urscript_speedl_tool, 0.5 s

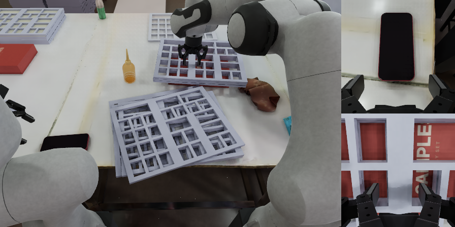R 107 631 887, 2 100 1, 100 -2 -8, 54. L -483 608 454, 49 87 6, 12 0 -99, 85. Camera 714, 1 75 66, 100 -1 0

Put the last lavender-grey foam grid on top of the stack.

speedl(in_tool([-0.101, -0.016, -0.077, 0.00, 0.00, -0.08]), a=5) # right
rq_move(93) # right
speedl(in_tool([0.000, 0.000, 0.000, 0.00, 0.00, 0.00]), a=5) # left
rq_move(0) # left
